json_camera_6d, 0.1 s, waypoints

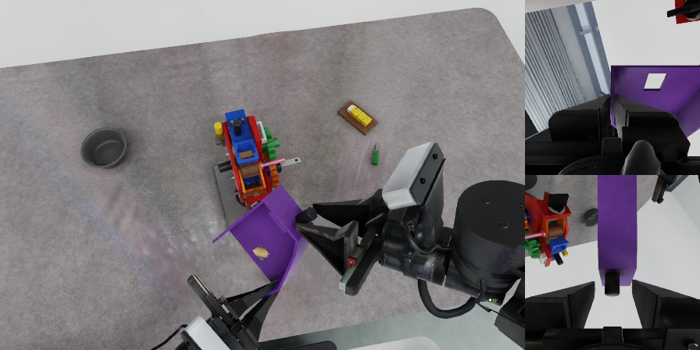R 61 52 403, -82 -19 54, -57 41 -72, 40. L 15 161 484, 75 -60 27, -63 -77 6, 3. Camera 748, 0 -39 -92
{"right": {"position": [0.061, 0.052, 0.403], "rotation": [0.082, 0.893, 0.442, -0.566, 0.407, -0.717], "gripper": 0.040}, "left": {"position": [0.015, 0.161, 0.484], "rotation": [-0.173, 0.217, 0.961, -0.634, -0.771, 0.060], "gripper": 0.003}}

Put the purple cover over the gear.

{"right": {"position": [0.052, 0.050, 0.409], "rotation": [0.063, 0.890, 0.452, -0.567, 0.404, -0.717], "gripper": 0.039}, "left": {"position": [0.014, 0.161, 0.484], "rotation": [-0.175, 0.213, 0.961, -0.630, -0.774, 0.057], "gripper": 0.000}}
